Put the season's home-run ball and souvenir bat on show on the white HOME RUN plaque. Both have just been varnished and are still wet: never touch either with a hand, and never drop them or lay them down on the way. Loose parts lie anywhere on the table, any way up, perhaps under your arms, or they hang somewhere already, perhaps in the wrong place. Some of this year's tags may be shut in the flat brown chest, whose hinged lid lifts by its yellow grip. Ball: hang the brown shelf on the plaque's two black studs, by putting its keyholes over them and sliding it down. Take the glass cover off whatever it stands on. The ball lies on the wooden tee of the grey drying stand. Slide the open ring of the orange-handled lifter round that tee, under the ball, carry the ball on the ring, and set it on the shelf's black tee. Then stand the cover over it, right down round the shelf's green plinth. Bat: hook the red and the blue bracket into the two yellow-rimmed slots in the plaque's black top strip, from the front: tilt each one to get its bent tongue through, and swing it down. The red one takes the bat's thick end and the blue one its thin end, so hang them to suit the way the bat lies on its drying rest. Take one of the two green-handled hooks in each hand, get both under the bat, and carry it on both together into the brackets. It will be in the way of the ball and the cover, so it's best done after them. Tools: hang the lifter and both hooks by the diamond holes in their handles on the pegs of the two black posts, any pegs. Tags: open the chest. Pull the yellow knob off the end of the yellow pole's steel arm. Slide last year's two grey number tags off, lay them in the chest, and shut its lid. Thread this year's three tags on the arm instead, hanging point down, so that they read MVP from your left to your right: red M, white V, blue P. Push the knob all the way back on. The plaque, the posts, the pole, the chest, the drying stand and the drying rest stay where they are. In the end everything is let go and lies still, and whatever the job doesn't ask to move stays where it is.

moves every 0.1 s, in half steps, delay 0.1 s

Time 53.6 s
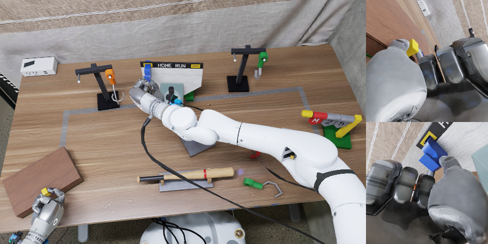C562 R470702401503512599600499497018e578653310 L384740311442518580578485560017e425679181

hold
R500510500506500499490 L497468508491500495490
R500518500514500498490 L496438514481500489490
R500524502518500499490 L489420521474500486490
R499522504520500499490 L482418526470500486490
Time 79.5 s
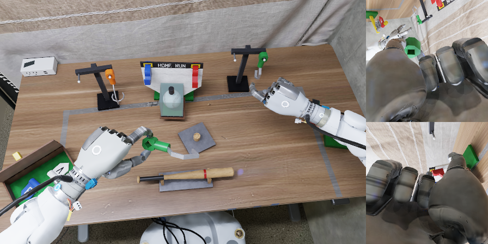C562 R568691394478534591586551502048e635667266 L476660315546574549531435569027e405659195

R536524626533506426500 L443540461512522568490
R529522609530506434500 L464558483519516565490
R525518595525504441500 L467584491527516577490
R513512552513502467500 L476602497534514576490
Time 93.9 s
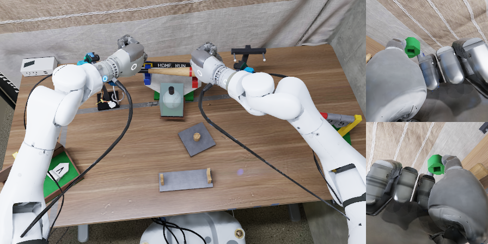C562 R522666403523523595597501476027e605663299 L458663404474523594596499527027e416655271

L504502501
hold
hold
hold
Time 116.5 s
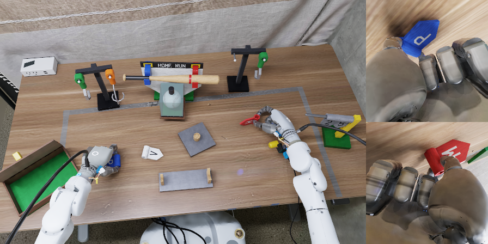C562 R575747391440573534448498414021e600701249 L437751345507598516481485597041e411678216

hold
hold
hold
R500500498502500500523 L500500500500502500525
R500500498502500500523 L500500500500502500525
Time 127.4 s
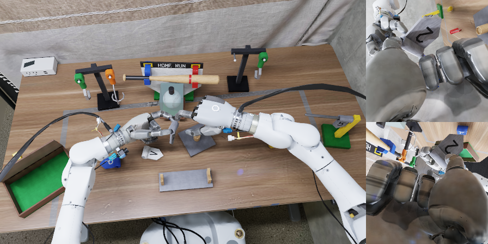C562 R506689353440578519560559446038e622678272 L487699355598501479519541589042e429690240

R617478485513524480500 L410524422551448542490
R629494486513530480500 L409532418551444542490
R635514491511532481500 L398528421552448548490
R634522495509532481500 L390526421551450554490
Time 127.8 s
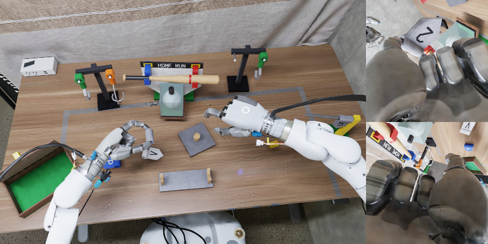C562 R531686352456582537556557440038e637669256 L469703343592532523475501597042e425690212

R635530499509534483500 L379520430544454559490
R635532503508536487500 L376518434536458560490
R635536503506536489500 L369516443523460562490e508464404
R635536505506536489500 L366516448513462561490e508462414
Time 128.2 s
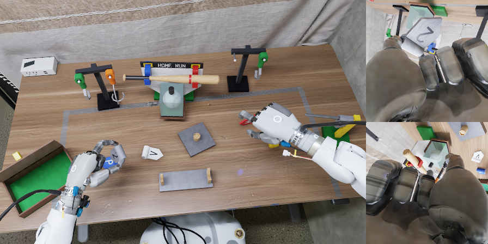C562 R557691354475583551546556431038e643666236 L445706332559556559457460581042e428686190

R634538507508536489500 L367520454498460556490
R632540507507536491500 L368522461485456548490
R630538509507536493500 L374524466472452536490
R630538511507536493500 L379528470466448525490
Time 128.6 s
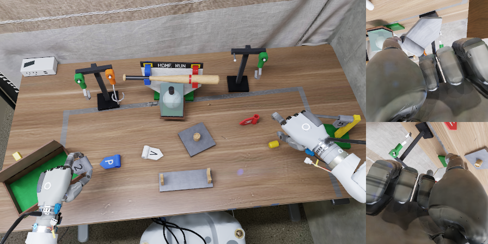C562 R584698357495580560532558425038e640670221 L418712325516576563451451572043e431682178

R631538513507536493500 L404522480470454512490
R631540515507538493500 L429514488475460502490
R631536519509538493500 L426522491471450494490
R629536519509538495500 L414528494466440487490
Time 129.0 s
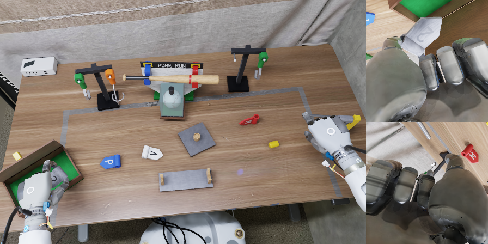C562 R610704361516575564515562423038e636675213 L398720319493590543430465562043e433684180

R628534521511540495500 L410532493465430475490
R630528525513540496500 L408534493466426469490
R612524524510534497500 L421540505476438472490
R598518522511530495500 L429546518485452478490
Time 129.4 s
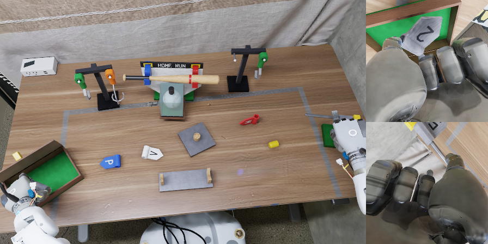C562 R636709365536569563497568427038e631680213 L380731314497599515404493525043e430691198

R553508514507518497500 L443560528492472487490
R514508504 L452564538499488496490
R496504501 L471554530
R498504500 L485546518
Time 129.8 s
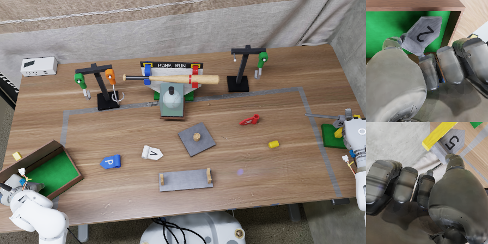C562 R643710367541567562492570429038e629683215 L371743319501599511401499513043e429694213

L492534513
L494534511
L497520508
L499506504
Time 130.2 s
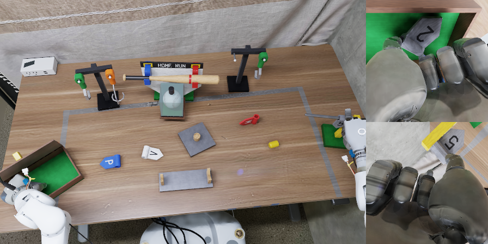C562 R643710367541567562492570429038e629683215 L369749320501599511401499513043e431695215

hold
hold
R508516515 L500500502500502500519
R516532529500498500500 L500500502500502500519
R516534531 L498498500500500500517
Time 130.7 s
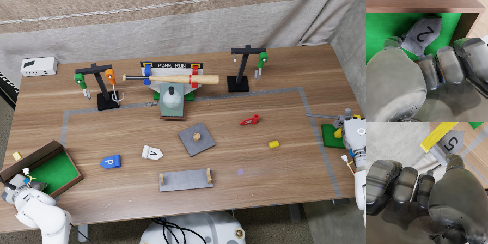C562 R644713369541567562493570429038e629684217 L370750321501599511401500514052e431695215

R514528528 L496498499
R509520522 L494476485
R508516517 L492452469502500502500
R503508510500498502460 L490438458
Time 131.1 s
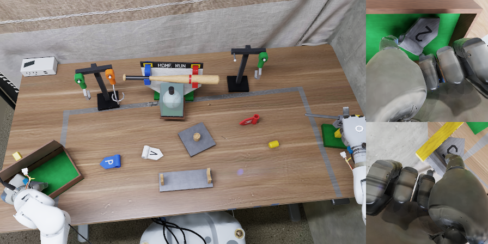C562 R647718373541567562493570429038e629685222 L369745319501599512401499514055e430694213

R499502506500498500460 L495444453
R500500500500500500484 L496468469
R502500500500500500484 L498488486
R500498500500500500484 L501500496
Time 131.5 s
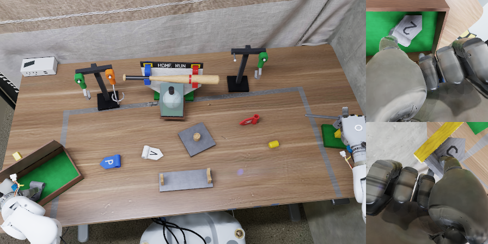C562 R646718374540567562493570429019e629685223 L368738313500599512401498513055e428692207

hold
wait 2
R473500502504504503490 L525482498501518490511
R447500504506508503490 L549466495503534480511
R422500509504504503490 L576450495506554473506
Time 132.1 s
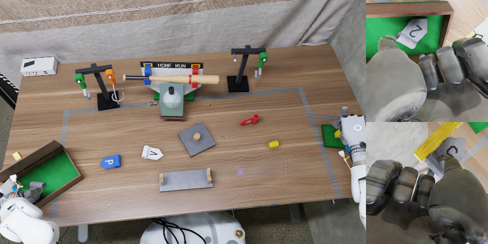C562 R643718374543566562490571431019e627687223 L375736314510599512404507526064e427690203

R414498510 L597450498507566465500
R414498510 L607450501510568461500
R412500509 L606452509514564460500
R412500509 L610456520516558456500
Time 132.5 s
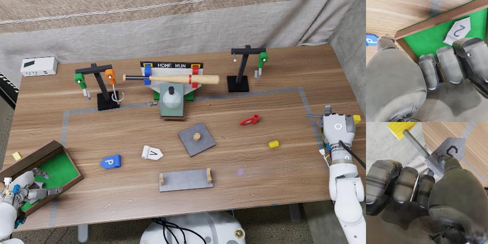C562 R628718376543566562490571431019e622692224 L400727315544590506433528569065e422686198

R412500509 L613456530517554454500e467486544
R412500509 L592464534516540462500e469484544
R412500509 L571476528510528471500
R416496510502500502490 L576480533509524469500
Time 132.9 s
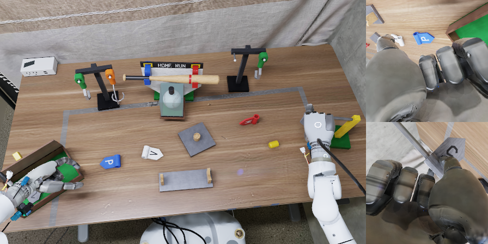C562 R613718377543566562490572431019e617695227 L420719320568573498466535587065e418684205

R418494508 L587474543509524465500
R400486496497480508490 L605468556508524459500e490498571
R381478485492458513490 L618464566507524454500e492498582
R376472474490448513490 L618472568498520459500
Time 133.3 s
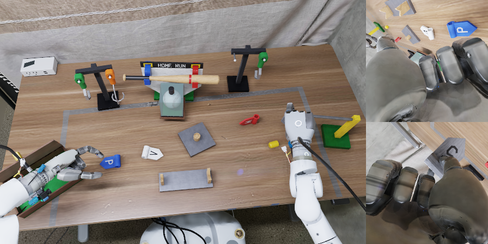C562 R593717377530570565495569428019e616696229 L440713329585551488491536593065e419686218

R375472472490446515490 L621468574494516457500
R371470471490448515490 L624458579494514457500
R371468473490448515490 L624458579492512458500e530508589
R368466475490450515490e533472549 L624456579488510460500e528500583
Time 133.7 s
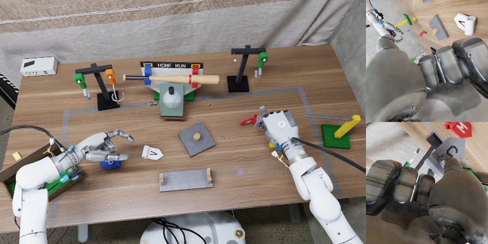C562 R566713370496578563515562423019e624690232 L464706343595522478512540591065e424689234

R372464477492450513490 L621466574483508465500
R368468475492450513490 L608468566484506469500
R366470475490452513490 L594466560488504472500
R366468475490454513490 L551478536492502483500
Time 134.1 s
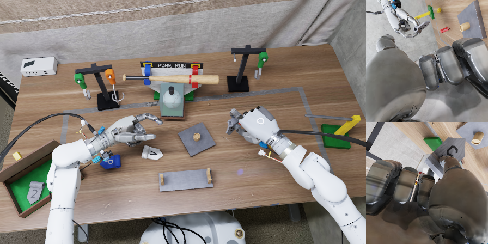C562 R539706364468580550534559427019e627686244 L484700355596499473524546585065e430689247

R364468476490454511490 L520488515499502494500e500492516
R362468476492452511490 L501496506e487490504
R360466476492452513490 L500504502
R378470476492458511490
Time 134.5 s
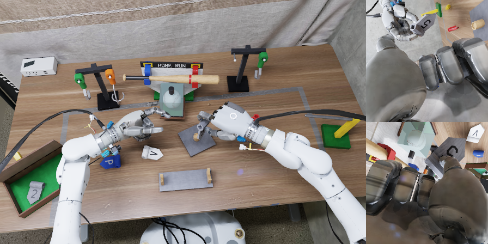C562 R512700358447579530552558437019e620686262 L486699357596496472527546585065e432689250

R394474477495464507490
R441486487497480504490
R478494497500492502490
hold
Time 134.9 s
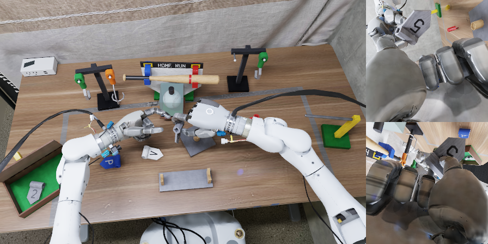C562 R499697355440578519559559445019e613685273 L486699357596496472526546585065e432689250

hold
hold
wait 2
L523500495498500498500
L544500488499502496500
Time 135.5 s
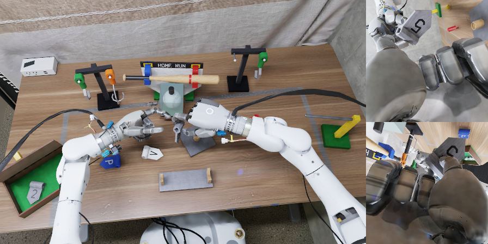C562 R499697355440578519559559445019e613685274 L487699357596496473526546585065e432689250

L553500481499504496500
L547502485
L534502489
L528502488
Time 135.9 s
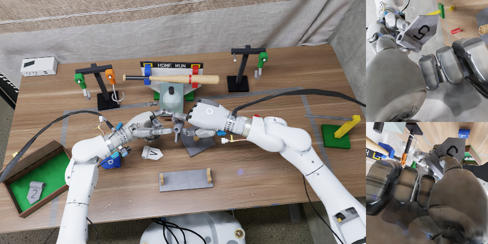C562 R499697355440578519559559445019e613685274 L495698355596494472528546584065e434691248

L517504492498502500460
L509504495498502500460
L505502497498500500460
L503502496498500500462
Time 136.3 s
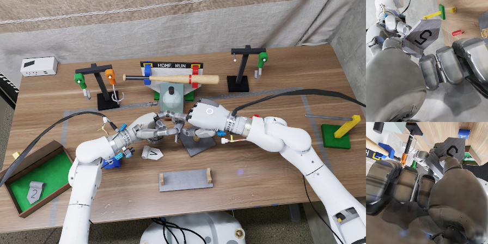C562 R499697355440578519559559445019e613685274 L497699355596494472528546584042e435692247

L503502496500500500462
L502502498500502500462
hold
hold
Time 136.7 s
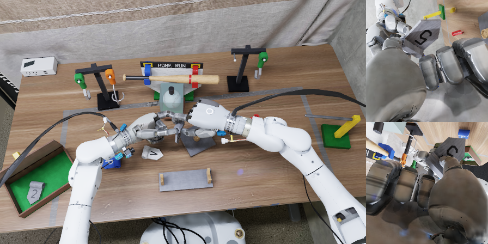C562 R499697355440578519559559445019e613685274 L497699354596493471528546584042e435692247

hold
hold
R500498500500500500526
R500498500500500500526
R500498500500502500518
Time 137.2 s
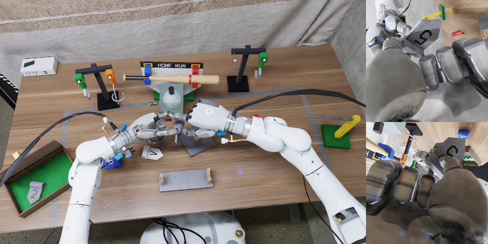C562 R499697355440578519559559445035e613685274 L498699354595494470529547583042e435692247

R502502502 L495498503
R517484496 L465500505502494500490
R531466492 L437504505504492503490
R540452490 L421516485520470517490
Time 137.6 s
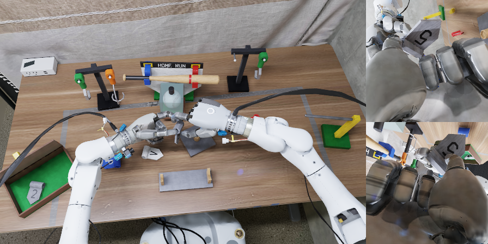C562 R501693354440578519559559445037e615684273 L493699354596494472527545585041e433692242

R540452490 L425528463536450529490
R525472494 L424538438543442539490
R510494499 L421546434542440543490
R502506498 L425536445537450540490
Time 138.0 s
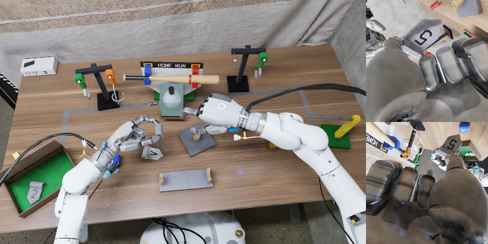C562 R506687353440577520558560445037e619682271 L477704350596523515481518597041e430694221

R500506498 L434528454529460535490
R500504500 L427520463527464540490
L420518464526466544490e495478421
L398518465522464558490e487468421
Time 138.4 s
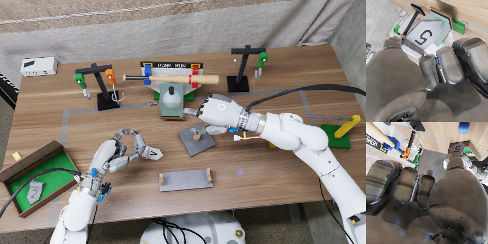C562 R506687353440578520559559445037e619682271 L462708343578542546454487588041e431693200

L384524465514462569490
L373520469500460569490
L374522474489458565490
L376522480472454553490
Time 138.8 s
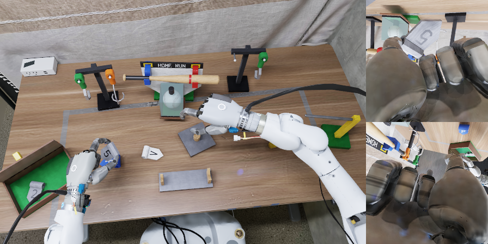C562 R506687353440578520559559445037e619682271 L437714338533570563446460574042e430688189

L381526483460448539490
L387530486453440519490
L397532489453436505490
L404530490455432489490
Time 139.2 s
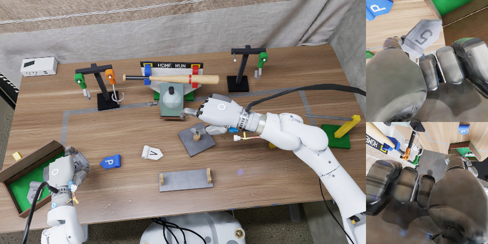C562 R506687353440578520559559445037e619682271 L411725332496593538423473558042e429689195

L409532489459428478490
L423540503469440475490
L433544517481454481490
L444554526489474490490
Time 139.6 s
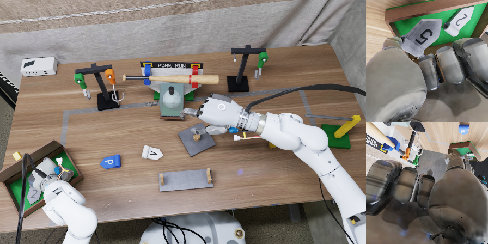C562 R506687353440578520559559445037e619682271 L395735329500599511403497524042e427692217

L454562536497490495490e546530543
L474556527e551532522
L486548514
L491536509
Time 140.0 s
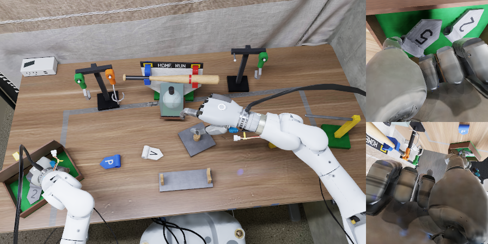C562 R506687353440578520559559445037e619682271 L389746334501600509402499521042e432696225

L493532509502500500490
L493518505
L496506501
hold
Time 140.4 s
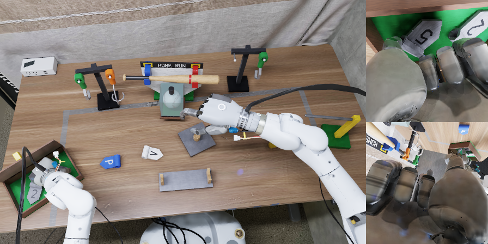C562 R506687353440578520559559445037e619682271 L388750335501599510402499521042e434697225

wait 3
L498502498500500500520
L498502498500500500520
L500500500500500500517
L500498502
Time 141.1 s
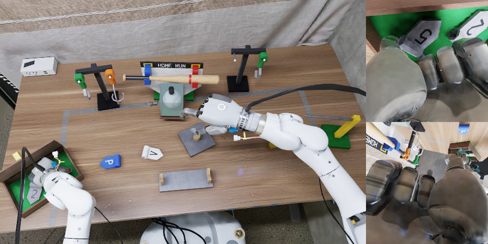C562 R506687353440578520559559445037e619682271 L388750335501599511402499521054e433697225

L494470483
L491444462500500502500
L492428458506504503500e481490447
L505436462508510499500e489492438
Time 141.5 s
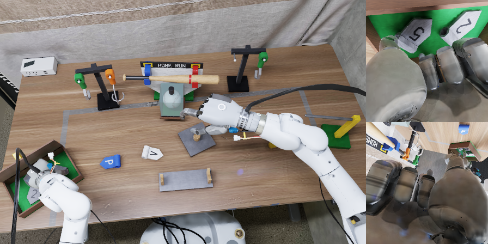C562 R506687353440578520559559445037e619682271 L387742331501599511402499522055e431695220

L522456475511518495507
L534470489513524496507
L563484509511542495505
L594494524509560493500
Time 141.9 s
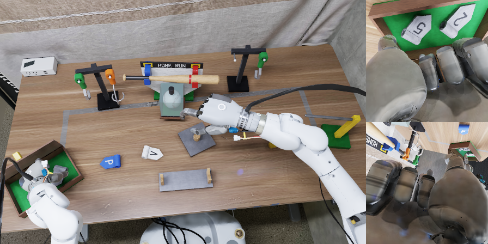C562 R506687353440578520559559445037e619682271 L395735330509598519408500540061e430694209

L608506534504572499500
L606514538499578504500
L609522542495582509500
L605522545494584515500
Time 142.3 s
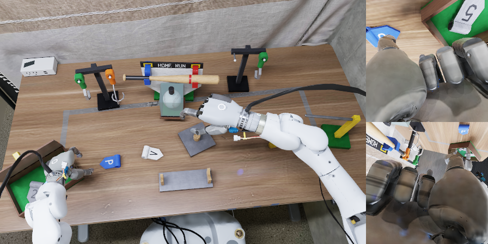C562 R506687353440578520559559445037e619682271 L419738337518598511443501582061e424689208

L599512545496578516500e438454580
L585506539498570516500e449458586
L543500524499540510500
L512496514499512504500
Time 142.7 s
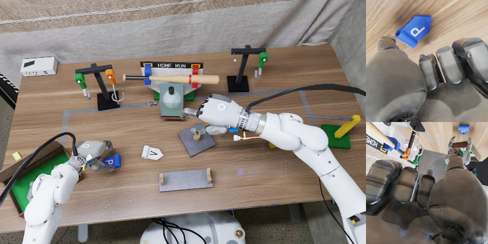C562 R506687353440578520559559445037e619682271 L437741344513599502485500599061e415683218

L497496506
hold
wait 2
L506520501
L510542501
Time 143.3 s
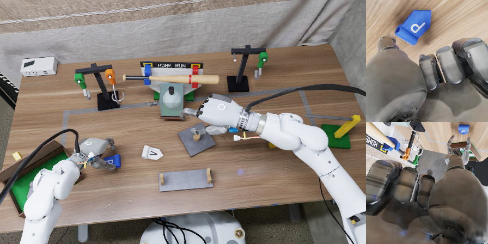C562 R506687353440578520559559445037e619682271 L436741344512599502485500599061e415682220

L510548499
L510542497
L506530501
L506526501
